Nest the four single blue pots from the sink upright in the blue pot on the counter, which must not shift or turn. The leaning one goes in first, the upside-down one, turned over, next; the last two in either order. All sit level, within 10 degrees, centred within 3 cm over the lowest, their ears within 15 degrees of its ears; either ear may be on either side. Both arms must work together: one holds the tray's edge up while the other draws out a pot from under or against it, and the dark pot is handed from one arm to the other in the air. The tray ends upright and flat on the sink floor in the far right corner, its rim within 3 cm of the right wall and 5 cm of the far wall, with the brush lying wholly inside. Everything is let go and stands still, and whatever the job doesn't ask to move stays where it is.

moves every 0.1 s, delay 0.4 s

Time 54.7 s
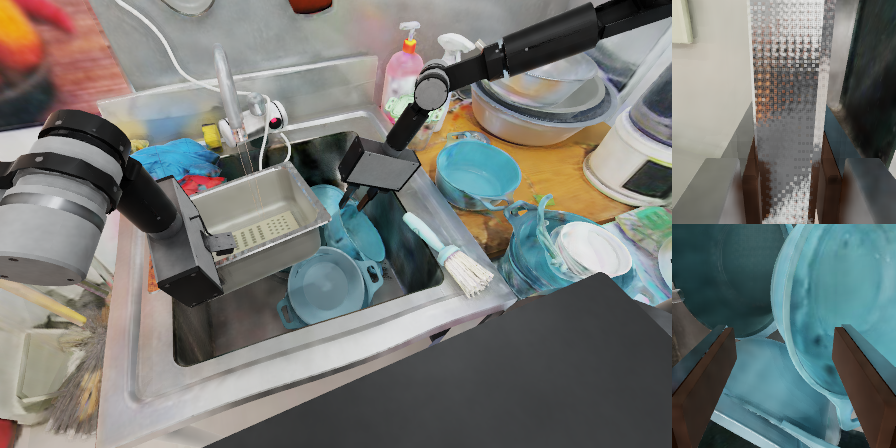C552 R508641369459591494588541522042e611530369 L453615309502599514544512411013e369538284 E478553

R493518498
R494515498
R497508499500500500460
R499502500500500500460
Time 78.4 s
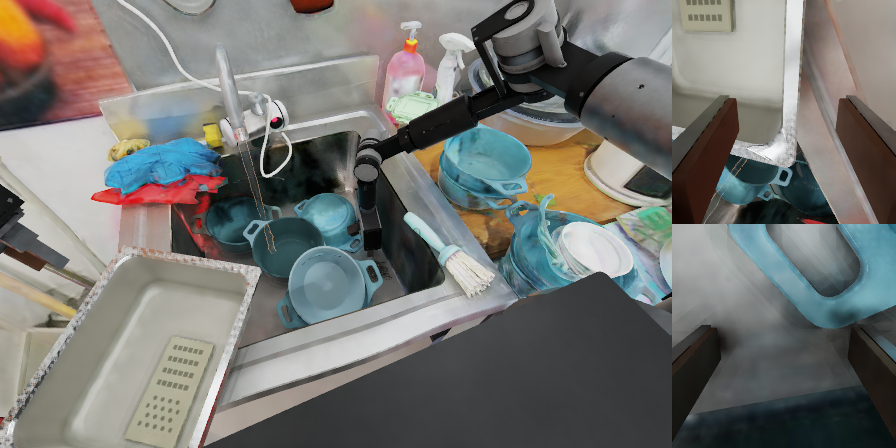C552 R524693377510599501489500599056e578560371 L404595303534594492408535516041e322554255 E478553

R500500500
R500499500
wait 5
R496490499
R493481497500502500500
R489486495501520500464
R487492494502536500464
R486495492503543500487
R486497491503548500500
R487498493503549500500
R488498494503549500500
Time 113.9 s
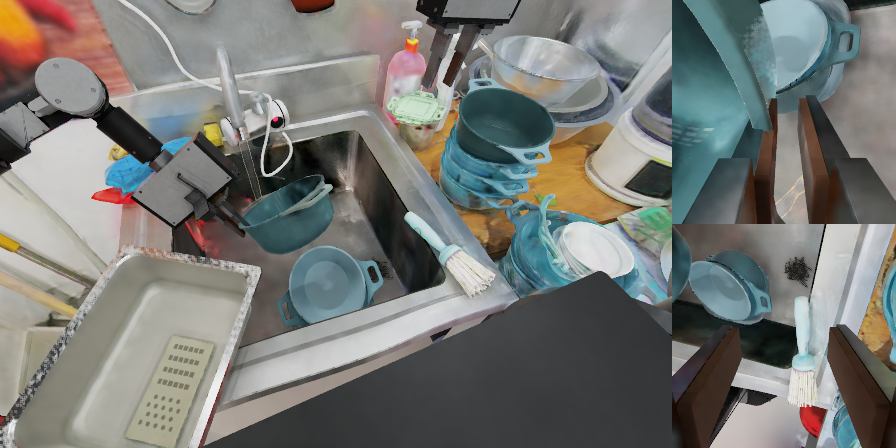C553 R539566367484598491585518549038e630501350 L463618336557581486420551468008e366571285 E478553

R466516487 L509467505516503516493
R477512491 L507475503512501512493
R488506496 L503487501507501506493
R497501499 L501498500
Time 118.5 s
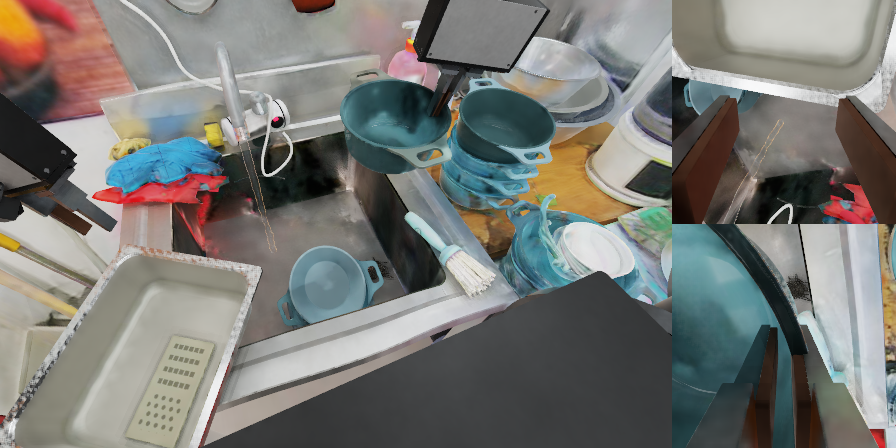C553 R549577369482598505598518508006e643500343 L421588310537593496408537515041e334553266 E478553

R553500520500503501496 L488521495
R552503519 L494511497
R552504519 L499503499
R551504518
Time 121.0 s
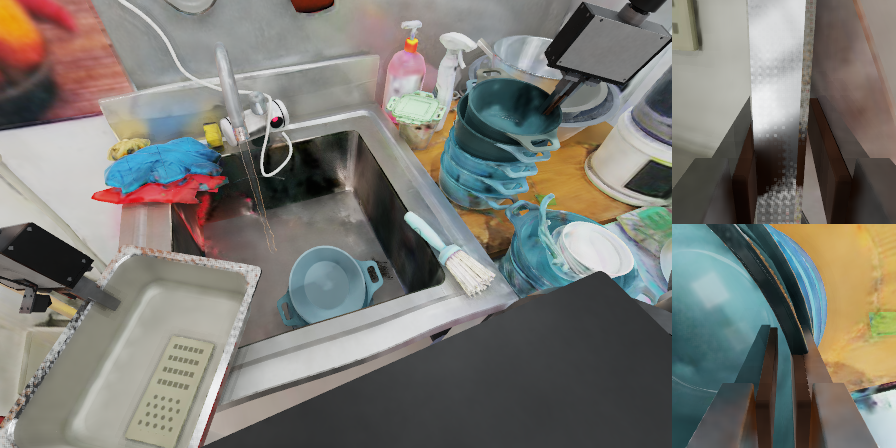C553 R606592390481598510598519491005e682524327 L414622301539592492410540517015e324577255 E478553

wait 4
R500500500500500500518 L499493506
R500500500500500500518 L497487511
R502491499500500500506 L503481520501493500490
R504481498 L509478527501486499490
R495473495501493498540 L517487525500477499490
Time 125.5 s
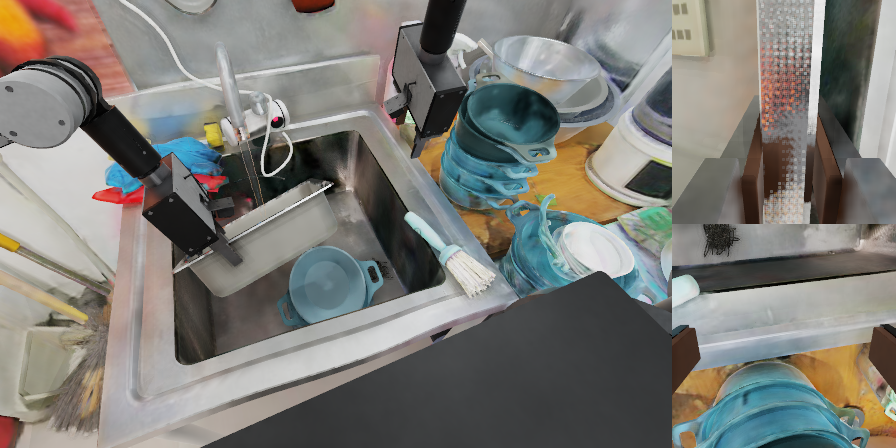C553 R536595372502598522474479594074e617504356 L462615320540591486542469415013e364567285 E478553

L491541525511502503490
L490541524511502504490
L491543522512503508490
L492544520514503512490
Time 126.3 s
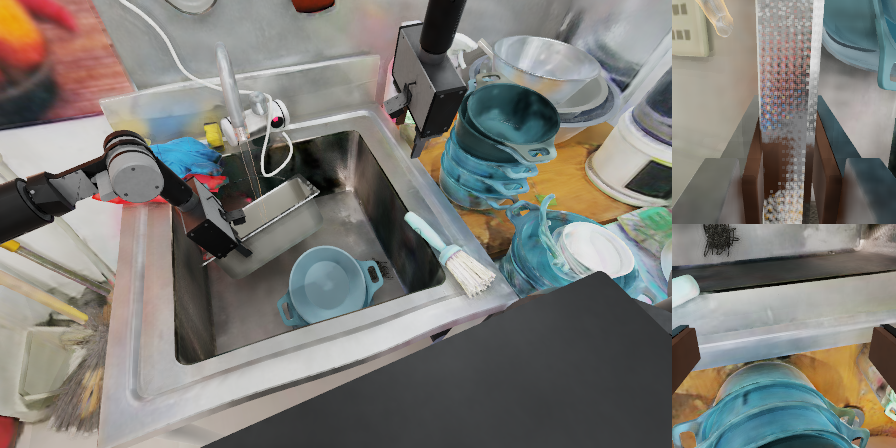C553 R536595372502598522474479594074e617504356 L455652345532594509546493411013e368582285 E478553

L499531504511503515490
L501523503508502510490
L500519504505502506490
L501516504503503502490
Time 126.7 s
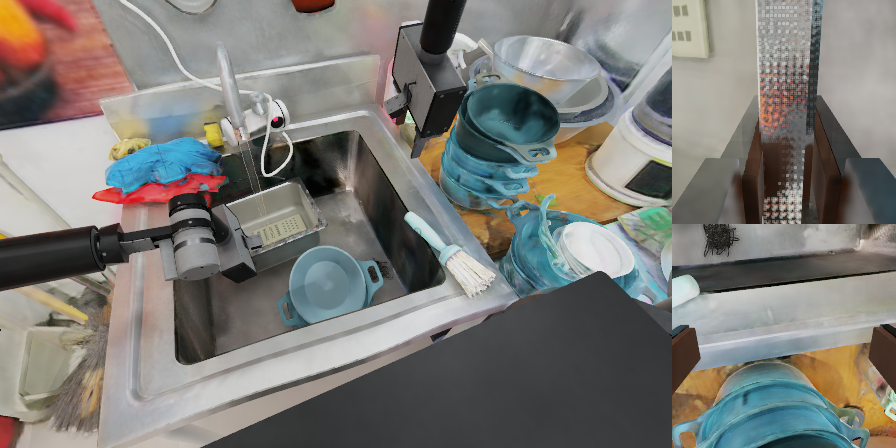C553 R536595372502598522474479594074e617504356 L453668349504595530539526412013e376584286 E478553

L500509502
L500502500
hold
hold
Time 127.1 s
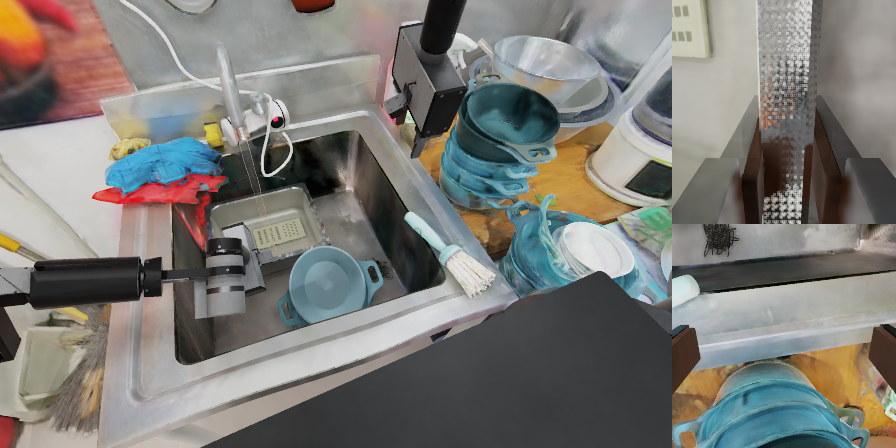C553 R536595372502598522474479594074e617504356 L453678351493591541531541414013e383588287 E478553

hold
R491508503 L500501500500500500529
R482516505 L500500500500500500529
R474524507500501501500 L501492496500500500513
R467530509 L501485492
R464534510499500501500 L501474488
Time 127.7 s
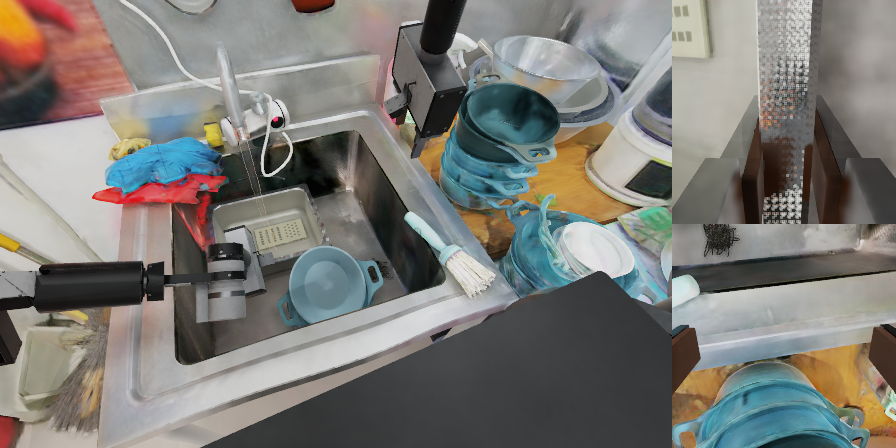C553 R535596373502598522474479594074e615505357 L453679351493591541530542414020e384589287 E478553

R462535510 L502465484
R462536510499500501500 L500460481
R462536510 L497457479
R462535510499500501500 L495455478
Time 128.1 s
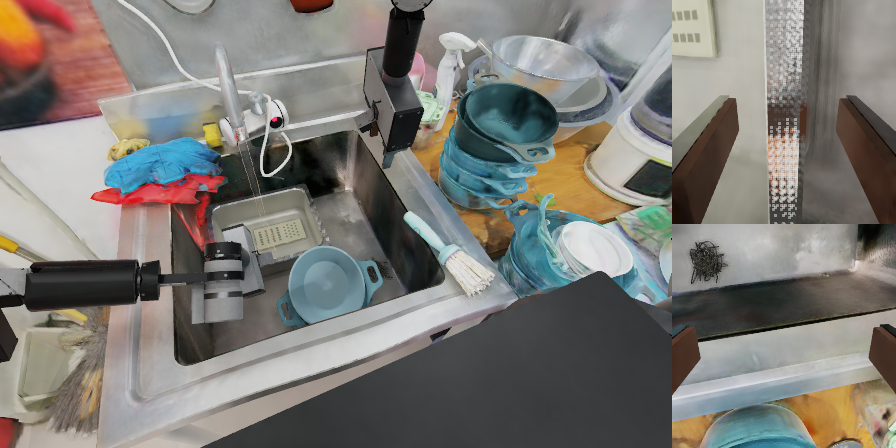C553 R522607376500598522475479595074e603511361 L453674348493591541530542414041e382587287 E478553

R462535510499500502500 L495454477
R463536509 L493454479
R462537509500500502500 L490453481
R466541506499500503500 L487452483
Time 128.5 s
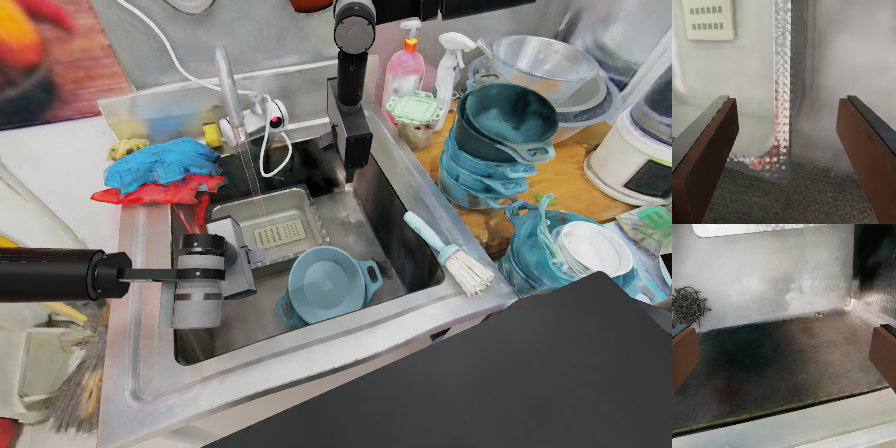C553 R505622382498598521476479595074e586522365 L453656339493591541530541414041e377577288 E478553

R472544502499500502500 L486452486
R479545499499500503500 L484452489
R486544496499500504500 L482452491
R492533496499500503500 L482455492
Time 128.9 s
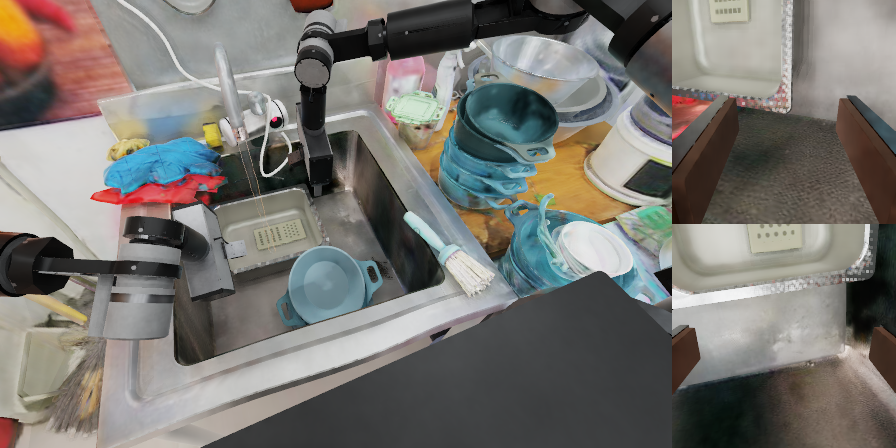C553 R488638386495598520477479595074e572536366 L449635330493591541530541414041e371565288 E478553

R494523497 L483458493
R497512499 L488469496
R500503499 L491478497e494495497
L495489498e497501499
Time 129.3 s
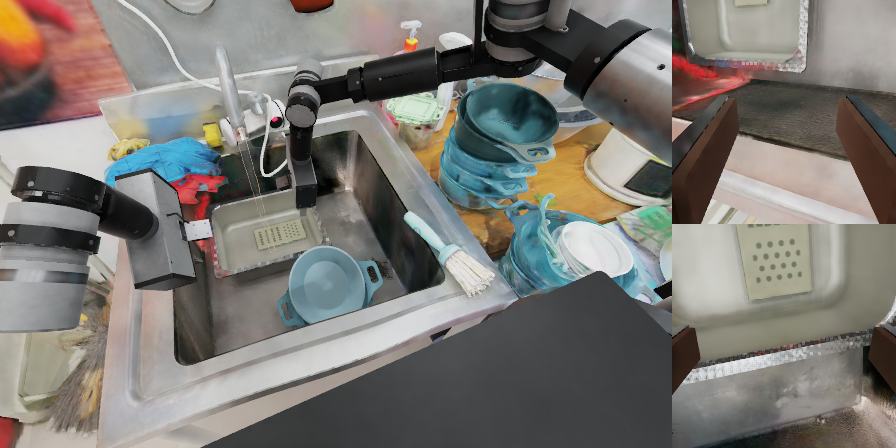C553 R480656386489598519478479595074e565549366 L441614324493591541530541414041e364553285 E478553

hold
hold
hold
R497509500500499501500
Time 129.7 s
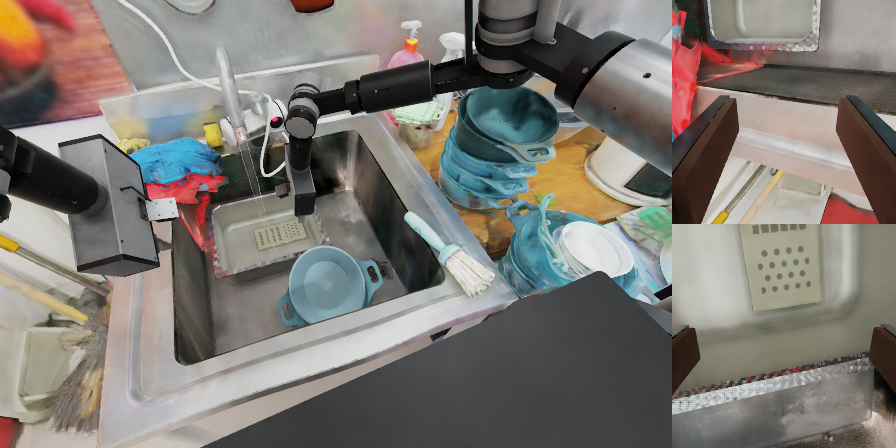C553 R479661385489598519478479595074e564553366 L436601322493591542530542414041e360547282 E478553

R493517499500497501500
R495522499
R496525499499499500500
R498526499
R500525499
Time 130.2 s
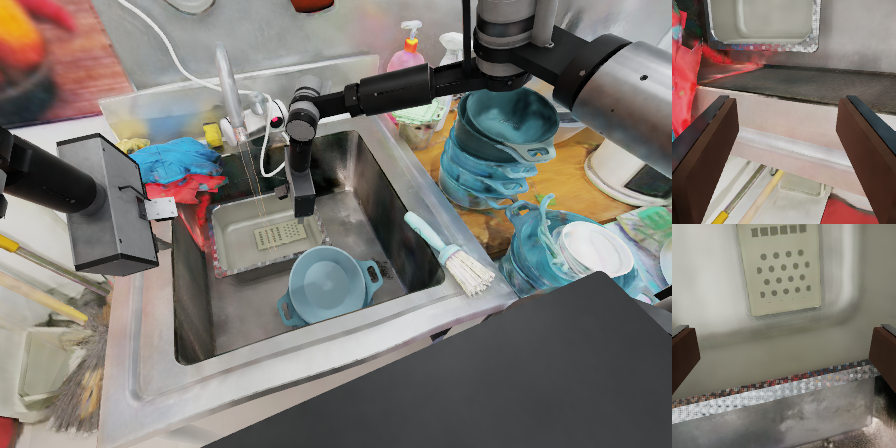C553 R477664385488597519476479595074e563556366 L436601322493591542530542414041e359547282 E478553

R507521501501500498500
R514518504501500497500
R522510507501500496500
R529502509501500494500
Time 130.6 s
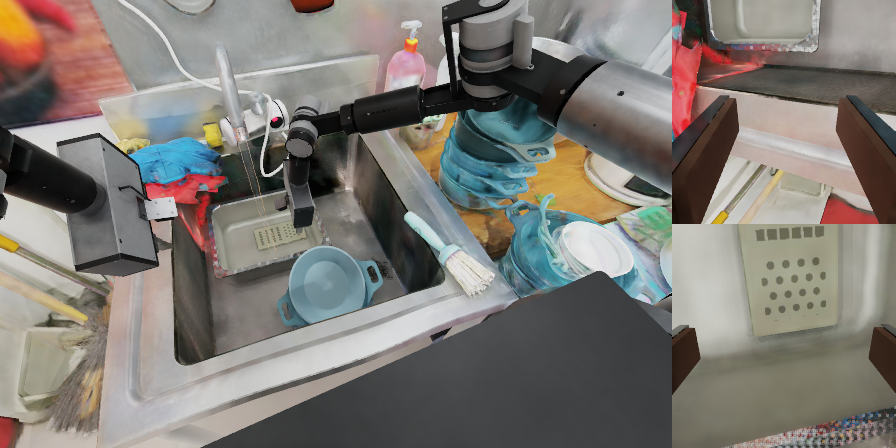C553 R476675385487598518475480595074e561563365 L436601322493591542530542414041e359547282 E478553

R530500510502501494500
R530500510502501494500
R530499510501500494500
R530499510502500494500
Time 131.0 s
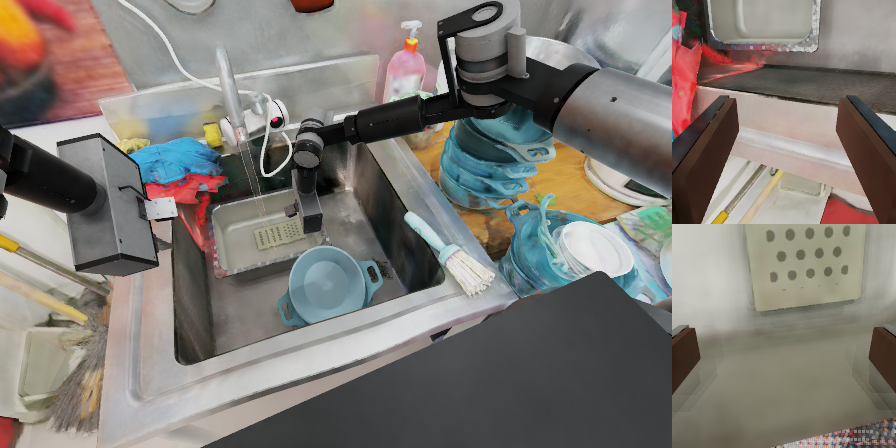C553 R484680387493598519474480594074e562565366 L436601322493591542530542414041e359547282 E478553

R531500510502501494500
R530500510502501494500
R530499511502501494500
R530499510501500494500
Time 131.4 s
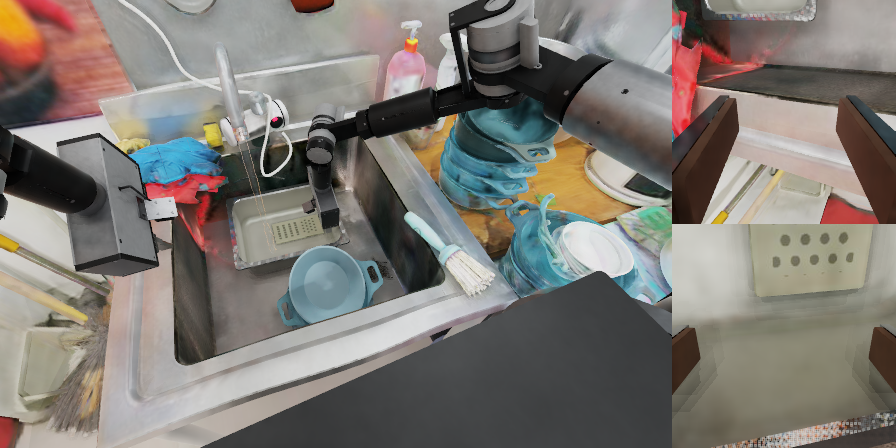C553 R497680392502598522472480594074e567562368 L436601322493591542530542414041e359547282 E478553

R527500509501500494500
R525500508502501495500
R513500504
R502500501
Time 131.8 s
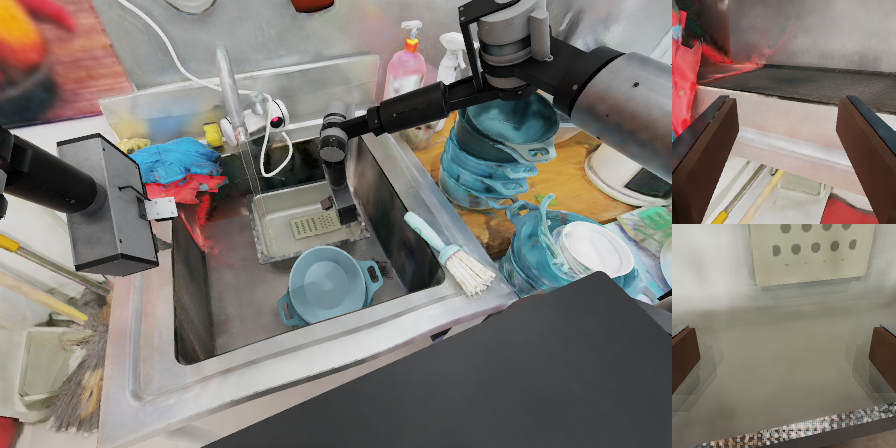C553 R512679396513596524471480594074e571559369 L436601322493591542530542414041e359547282 E478553

hold
hold
R497491500
R494482499
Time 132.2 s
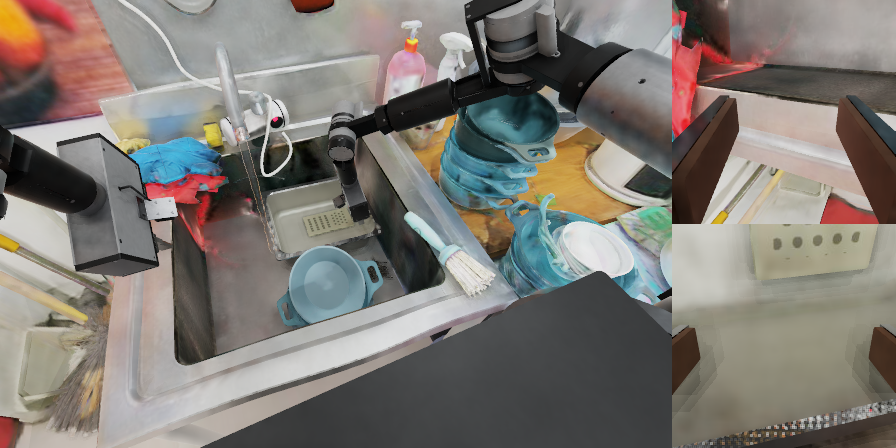C553 R519679398517595526471480594074e573558370 L436601322493591542530542414041e359547282 E478553

R491470496
R489460493500501500500
R494455486500507501474
R500452478500511502474
R504452475500513502492
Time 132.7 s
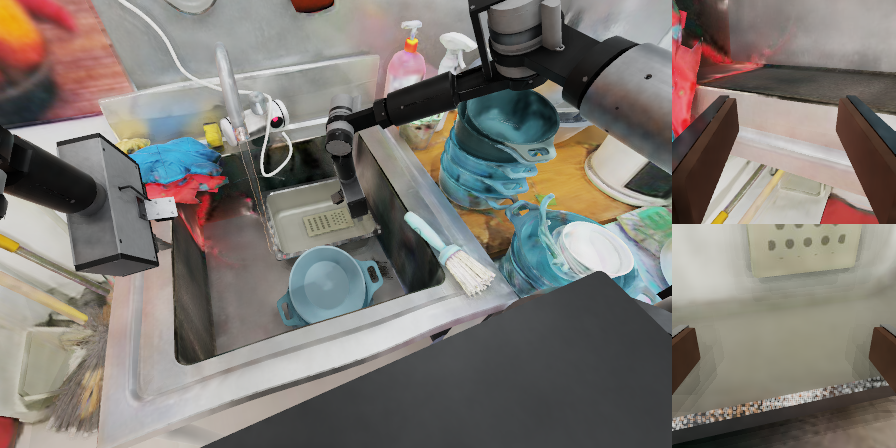C553 R517674398518595526471480594074e573554370 L436601322493591542530542414041e359547282 E478553

R506452474500515503500
R508453473500516503500
R510454472500517503500
R515458470499519504500
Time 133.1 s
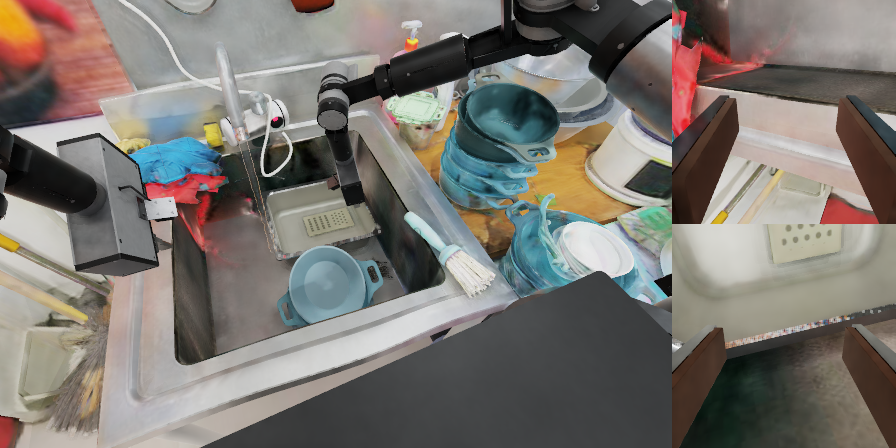C553 R516651388520595522487480597050e575538368 L436601322493591542530542414041e359547282 E478553

R521461468498521504500
R526466467497523505500
R530470467497525505500
R533472467496526505500
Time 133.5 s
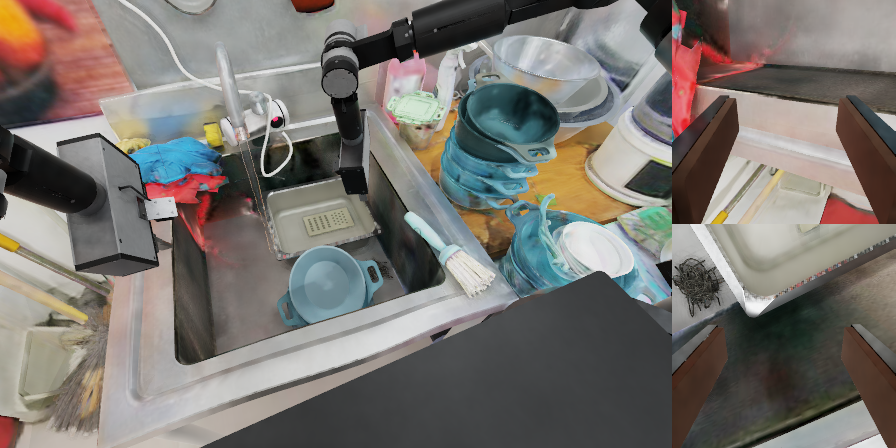C553 R522631375520597516516481597050e583524365 L436601322493591542530542414041e359547282 E478553

R534475466496526506500
R535476466496526506500
R535476466496526506500
R528498473497520504500e540490487
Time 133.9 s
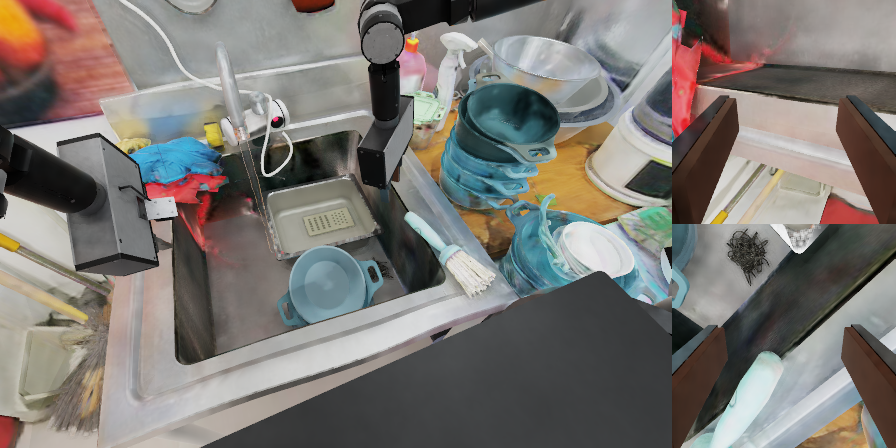C553 R535618359517599503553489584050e600513362 L436601322493591542530542414041e359547282 E478553

R522521479498514503500e524499495
R513524488499507501500
R504521497
R501512499
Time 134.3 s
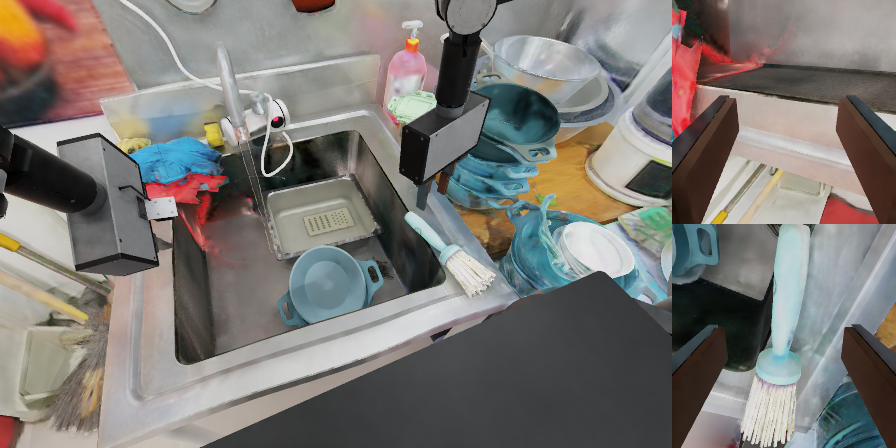C553 R549611345507599492581499559050e619507358 L437601323493591542530542414041e359547282 E478553

R501503499
hold
hold
hold
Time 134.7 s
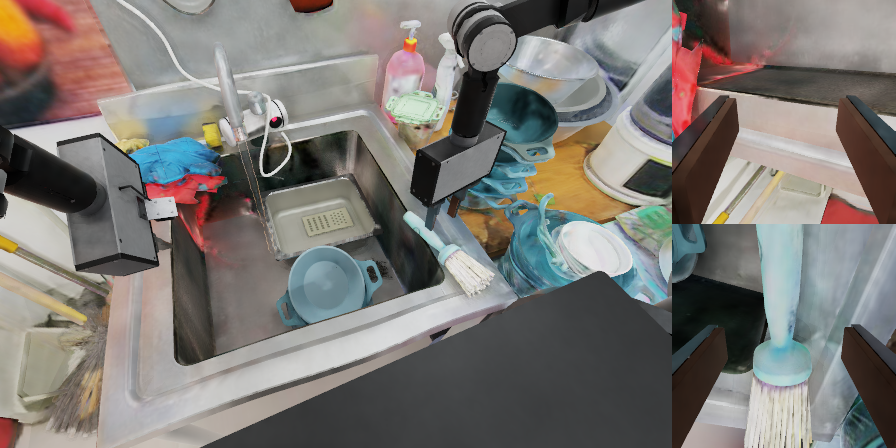C553 R552619342506599491584500554050e623508358 L436601322493591542530542414041e359547282 E478553

R499510499
R498520499
R500526498
R501528497
R502525497
R502522497
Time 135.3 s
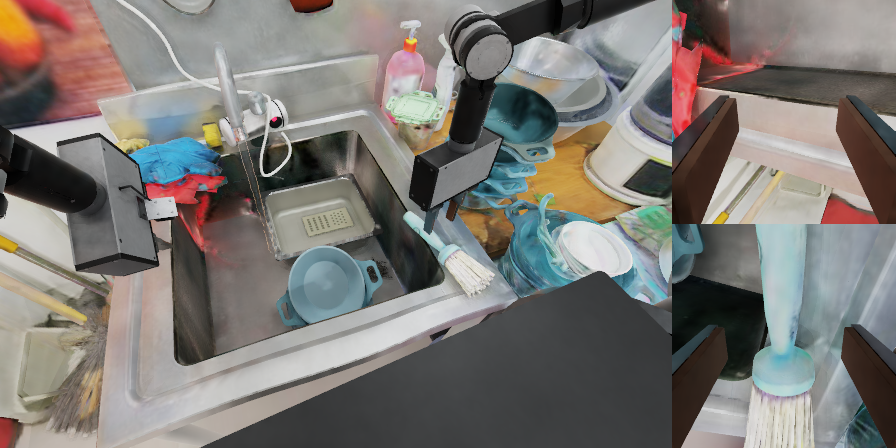C553 R551624342506599491584500554050e621510359 L436601322493591542530542414041e359547282 E478553

R501512498500501501460
R500503499500500501460
R500500500500500500474
R500500500500500500479
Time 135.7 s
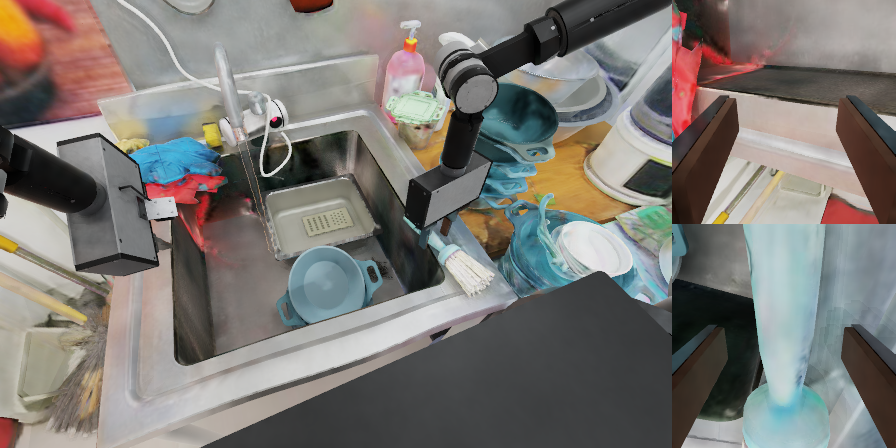C553 R552635341506599491584500554050e618515363 L436601322493591542530542414041e359547282 E478553

R500500500500500500479
R500500500500500500479
hold
hold
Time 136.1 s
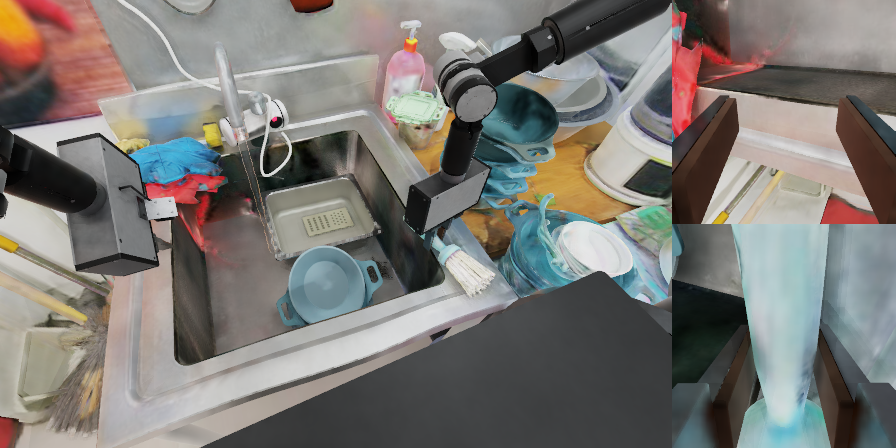C553 R552635340505599491585501553023e617515363 L436601322493591542530542414041e359547282 E478553

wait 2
R497492501
R493483502
R484474507500504500490
R477466512500507501490
R472478523500517503490
R468492531501527503490
R469498532501528503490
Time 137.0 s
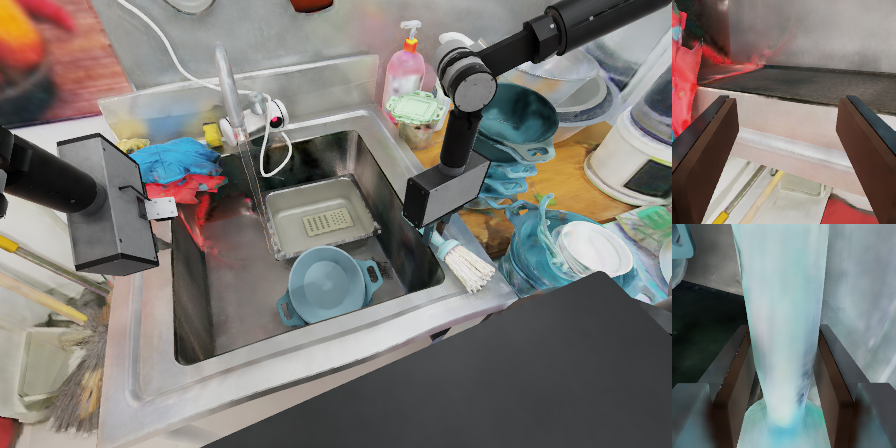C553 R550630341505599491585500552023e617514362 L436601322493591542530542414041e359547282 E478553

R470501533500527504490
R471504533500528503490
R471507532500528503490
R470514532500528503490
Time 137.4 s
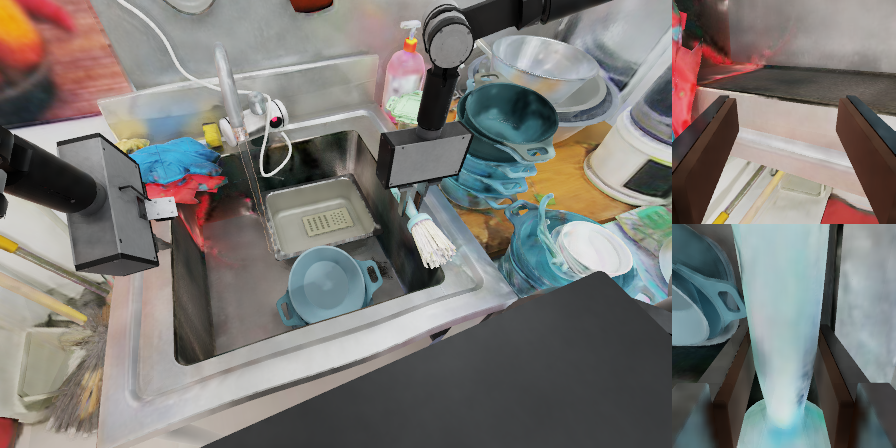C553 R535622354497600492598505518023e613512361 L436601322493591542530542414041e359547282 E478553

R469521532500528503490
R471530530500525503490
R474537527500523502490
R477542523500520502490
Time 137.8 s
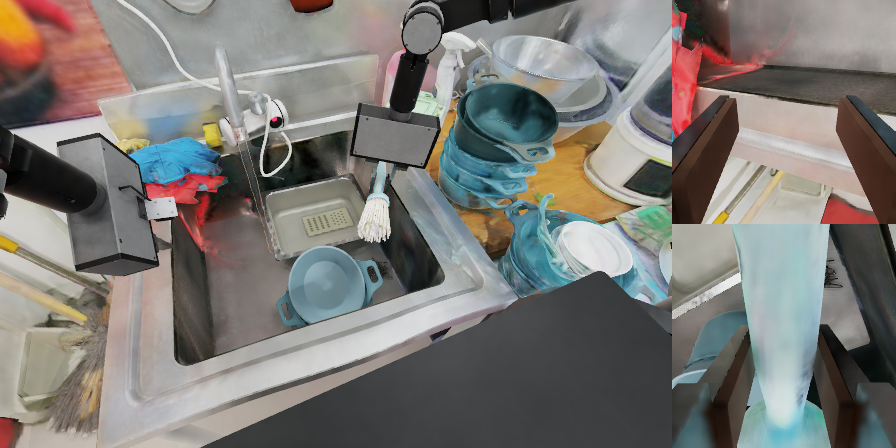C553 R521625369488599495596510474023e605515364 L436601322493591542530542414041e359547282 E478553

R479545520500517502490
R480546519500517502490
R480547518500516502490
R481544518500515501490
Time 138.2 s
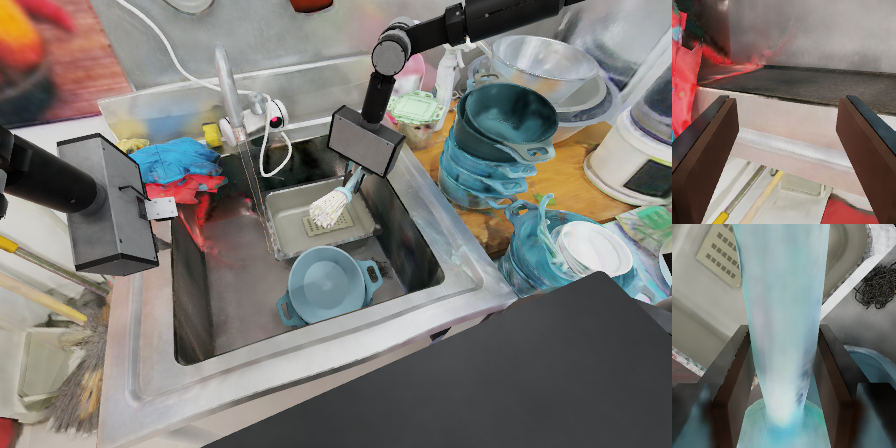C553 R509640382483598501579514441023e593525367 L436601322493591542530542414041e359547282 E478553

R481542517500515501490e471531500
R485533512500512501490
R490525509500509501490
R495513505500504500490
